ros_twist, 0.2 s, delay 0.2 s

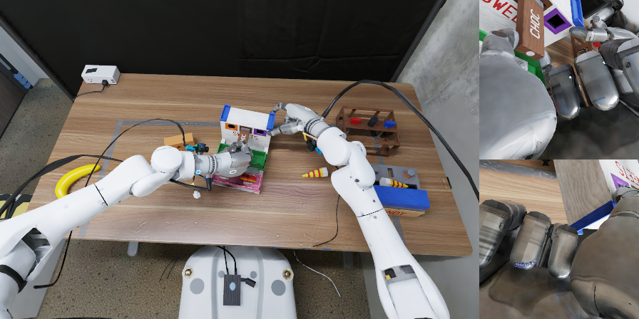R 659 -111 143, 10 49 -87, -98 21 0, 64, tips -70 -129 231, -69 -207 231, -28 -145 132, -7 -147 129, 13 -153 122. L 580 -1 127, 94 -21 -26, -22 -98 0, 30, tips -67 148 218, -69 189 219, -33 152 123, -12 153 120, 8 159 113. Camera 157 1 848, 46 0 -89, 1 -100 0

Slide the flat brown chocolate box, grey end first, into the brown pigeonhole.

right_twist: {linear: {x: 0.000, y: 0.000, z: 0.000}, angular: {x: 0.00, y: 0.00, z: 0.00}}
right_gripper: {position: 0.048}
right_thumb: {thumb_x: 0.000, thumb_y: 0.000, thumb_z: 0.000}
right_index: {index_x: 0.000, index_y: 0.000, index_z: 0.000}
right_middle: {middle_x: 0.000, middle_y: 0.000, middle_z: 0.000}
right_ring: {ring_x: 0.000, ring_y: 0.000, ring_z: 0.000}
right_little: {little_x: 0.000, little_y: 0.000, little_z: 0.000}
left_twist: {linear: {x: -0.004, y: -0.001, z: -0.005}, angular: {x: 0.00, y: 0.00, z: 0.00}}
left_gripper: {position: 0.016}
left_thumb: {thumb_x: 0.000, thumb_y: 0.000, thumb_z: 0.000}
left_index: {index_x: 0.000, index_y: 0.000, index_z: 0.000}
left_middle: {middle_x: 0.000, middle_y: 0.000, middle_z: 0.000}
left_ring: {ring_x: 0.000, ring_y: 0.000, ring_z: 0.000}
left_little: {little_x: 0.000, little_y: 0.000, little_z: 0.000}
